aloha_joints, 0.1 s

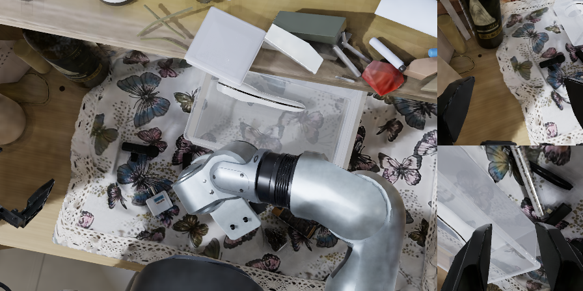R joints -122 -22 96 -1 -15 -37 70, 226 23 98, 26 -11 -96, -63 74 -25, 36. L joints 15 39 77 -50 -14 77 -84, 156 291 164, 78 -26 -57, -32 -95 0, 82. Camera 148 12 832, 15 3 -99, 22 -98 0
[0.255, 0.684, 1.348, -0.875, -0.245, 1.344, -1.468, 1.00, -2.132, -0.377, 1.680, -0.026, -0.262, -0.650, 1.225, 0.44]

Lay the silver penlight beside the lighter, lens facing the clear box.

[0.255, 0.684, 1.348, -0.875, -0.245, 1.344, -1.468, 1.00, -2.130, -0.348, 1.664, -0.214, -0.483, -0.692, 1.175, 0.43]
